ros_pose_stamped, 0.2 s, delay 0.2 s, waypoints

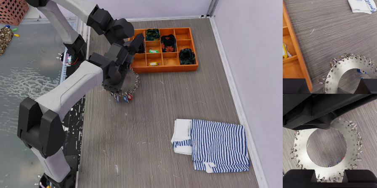R 207 22 104, 12 29 -95, 90 -43 -2, 13. L 253 149 90, 43 -40 -81, -41 -89 22, 26. Camera 291 -361 832, 3 45 -89, 100 -7 0
right_pose: {position: {x: 0.2066, y: 0.0221, z: 0.1042}, orientation: {x: -0.835, y: -0.527, z: -0.131, w: 0.093}}
right_gripper: {position: 0.0130}
left_pose: {position: {x: 0.2528, y: 0.1491, z: 0.0901}, orientation: {x: 0.935, y: -0.171, z: 0.263, w: 0.168}}
left_gripper: {position: 0.0264}

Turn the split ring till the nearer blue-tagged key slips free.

right_pose: {position: {x: 0.1989, y: 0.0111, z: 0.1005}, orientation: {x: -0.833, y: -0.538, z: -0.108, w: 0.072}}
left_pose: {position: {x: 0.2522, y: 0.1496, z: 0.0897}, orientation: {x: 0.935, y: -0.172, z: 0.262, w: 0.167}}
left_gripper: {position: 0.0000}
